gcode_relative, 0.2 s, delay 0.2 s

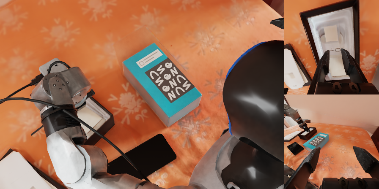R 164 -276 174, 88 40 -24, 40 -92 -4, 82. L 374 128 49, 29 3 -96, -5 -100 -5, 27. Camera 6 225 786, 34 -29 -89, -65 -76 0

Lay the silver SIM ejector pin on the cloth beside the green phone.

T2 G91 G1 X-7.7 Y-4.6 Z4.3 A-1.4 B-4.9 C-6.4 S22.6
